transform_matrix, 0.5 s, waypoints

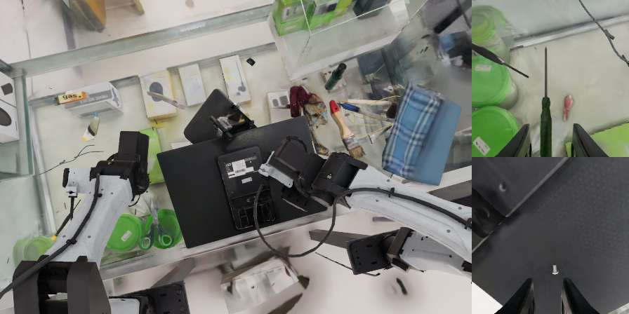R 199 -101 68, 5 12 -99, 76 -65 -4, 22. L 301 356 58, 15 69 -71, 98 -21 0, 29. Camera 154 48 842, 18 -4 -98, -22 -98 0
right matrix: 0.645 0.762 0.055 0.199 0.753 -0.646 0.124 -0.101 0.130 -0.039 -0.991 0.068; gripper: 0.022
left matrix: 0.147 0.978 0.151 0.301 0.693 -0.211 0.689 0.356 0.705 0.003 -0.709 0.058; gripper: 0.029

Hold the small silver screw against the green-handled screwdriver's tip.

right matrix: 0.581 0.812 0.058 0.204 0.801 -0.583 0.133 -0.098 0.142 -0.030 -0.989 0.049; gripper: 0.021
left matrix: 0.154 0.977 0.145 0.298 0.696 -0.212 0.686 0.360 0.701 -0.005 -0.713 0.028; gripper: 0.030
